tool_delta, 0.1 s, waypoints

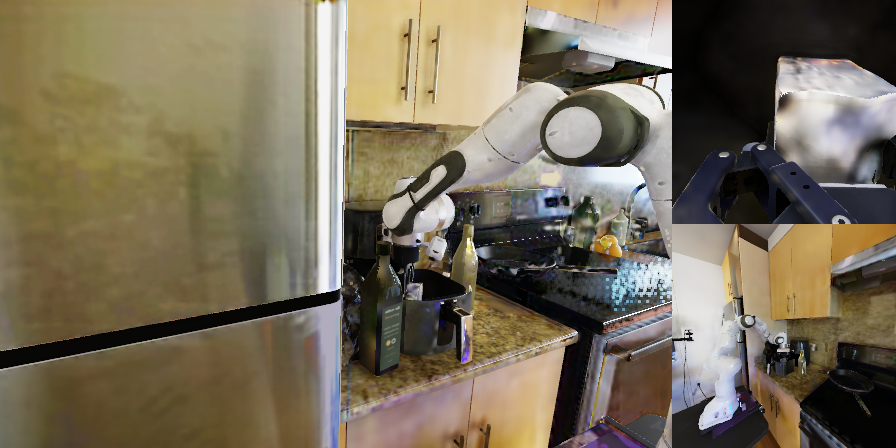R 203 417 915, 3 100 0, -41 2 -91, 70. Camera 507, 0 22 98, 100 -1 0

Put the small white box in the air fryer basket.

R501503504498497498460
